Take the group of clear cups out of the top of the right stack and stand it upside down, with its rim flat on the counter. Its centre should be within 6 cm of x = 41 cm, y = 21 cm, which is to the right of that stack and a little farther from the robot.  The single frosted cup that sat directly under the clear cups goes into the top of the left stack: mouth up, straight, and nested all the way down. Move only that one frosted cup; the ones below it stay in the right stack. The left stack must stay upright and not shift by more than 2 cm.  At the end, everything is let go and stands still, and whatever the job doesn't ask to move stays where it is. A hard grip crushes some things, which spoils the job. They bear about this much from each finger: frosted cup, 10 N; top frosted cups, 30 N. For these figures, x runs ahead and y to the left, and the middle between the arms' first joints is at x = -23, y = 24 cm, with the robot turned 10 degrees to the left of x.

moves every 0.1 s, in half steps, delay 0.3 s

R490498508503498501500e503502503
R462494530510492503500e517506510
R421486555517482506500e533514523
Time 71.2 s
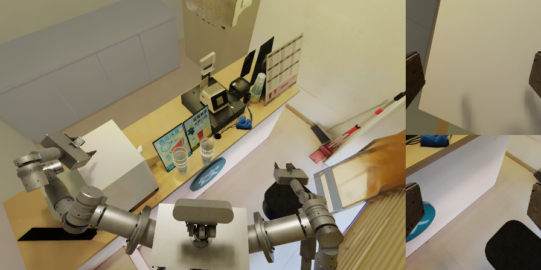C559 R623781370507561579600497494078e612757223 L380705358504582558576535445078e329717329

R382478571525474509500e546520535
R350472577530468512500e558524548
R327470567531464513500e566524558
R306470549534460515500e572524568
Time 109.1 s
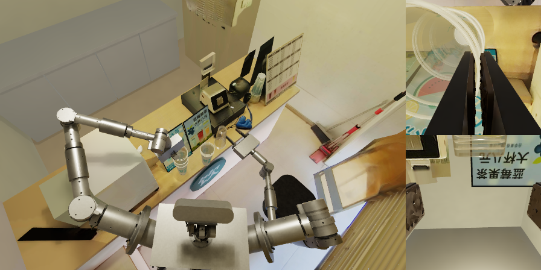C559 R552782424433499575425499433078e597776277 L467770374508599507425510435020e374669370

L500470500500500500505
L501470502
L501472502
L501472502
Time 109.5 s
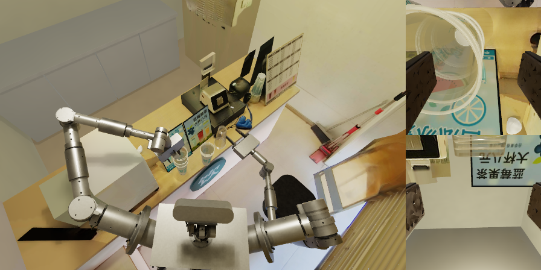C559 R552782424433499575425499433078e597776277 L467766374508599506425510435060e373668370

L501470502
L500470500
L500470500
L501470502
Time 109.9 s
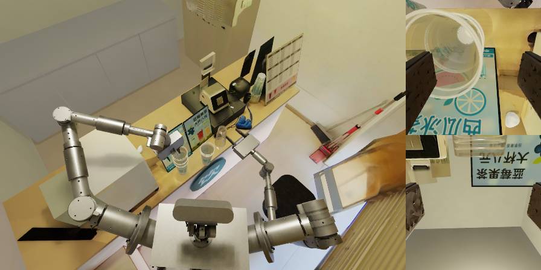C559 R552782424433499575425499433078e597776277 L467761374508599506425510435060e373666369

L501470502
L500474500
L502486499
L501496502
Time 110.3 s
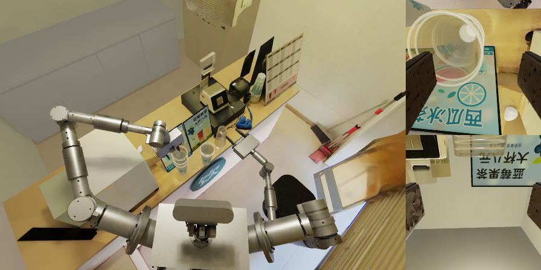C559 R552782424433499575425499433078e597776277 L467755374508599506425510435060e372663368

hold
hold
hold
hold
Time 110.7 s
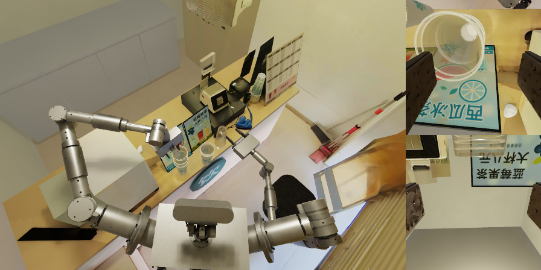C559 R552782424433499575425499433078e597776277 L467753374508599507425510435060e372662368

hold
hold
hold
hold
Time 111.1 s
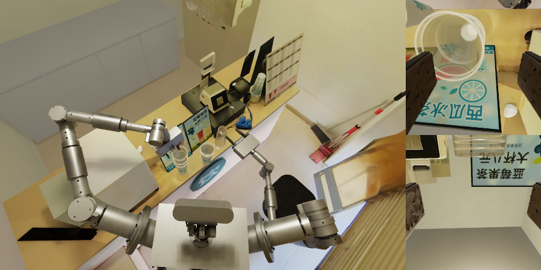C559 R552782424433499575425499433078e597776277 L467753374508599507425510435060e372662368

hold
hold
hold
hold
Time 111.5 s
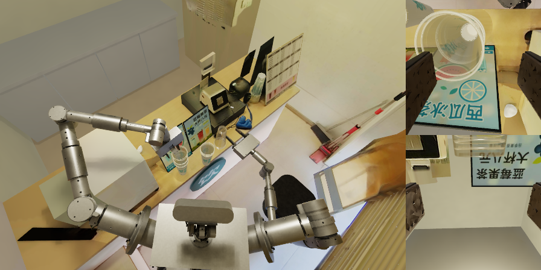C559 R552782424433499575425499433078e597776277 L467753374508599507425510435060e372662368

hold
hold
hold
hold
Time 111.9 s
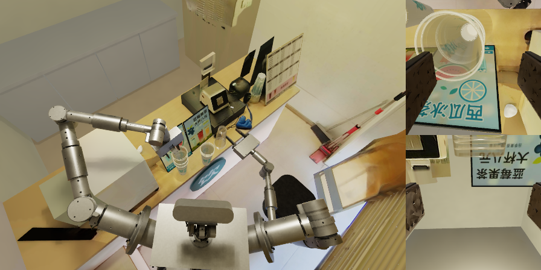C559 R552782424433499575425499433078e597776277 L467753374508599507425510435060e372662368

done
